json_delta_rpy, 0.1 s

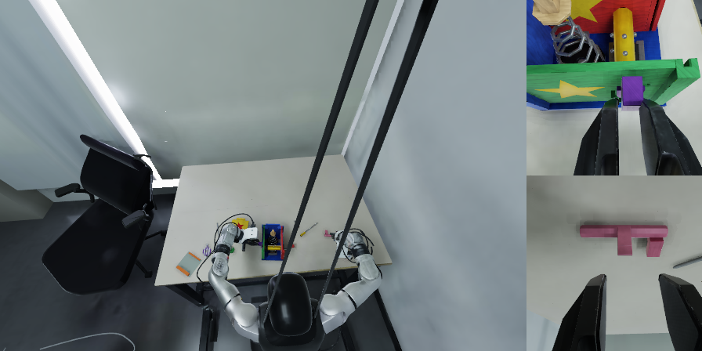R 348 -313 81, 48 -8 -87, 16 99 0, 29. L 334 84 106, -8 -70 -71, -99 14 -3, 11. Camera -77 75 1094, 65 -4 -76, -9 -100 -2

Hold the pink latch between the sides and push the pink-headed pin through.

{"right": {"position": {"x": 0.3, "y": 0.4, "z": 0.1}, "grip": 0.35}, "left": {"grip": 0.00}}
